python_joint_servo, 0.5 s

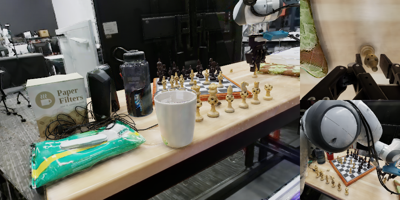R joints -19 21 -17 -109 9 129 -41, 509 -360 44, -1 0 -100, 0 100 0, 36. Camera -72 584 266, 83 -46 -33, -51 -85 -9
arm.servo_j([-0.331, 0.365, -0.305, -1.900, 0.158, 2.253, -0.719])
arm.gripper.move(0.036)

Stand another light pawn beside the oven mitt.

arm.servo_j([-0.272, 0.209, -0.310, -1.895, 0.089, 2.105, -0.582])
arm.gripper.move(0.035)
